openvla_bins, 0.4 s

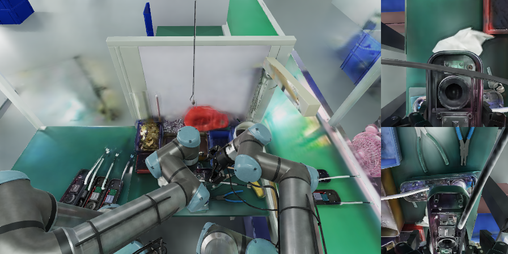R 65 186 845, -53 54 66, 2 78 -62, 88. L -8 223 889, -1 63 78, -2 -78 63, 74. Camera 980, 0 -63 -78

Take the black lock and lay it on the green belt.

127 129 129 128 128 128 254 128 128 128 128 128 128 147
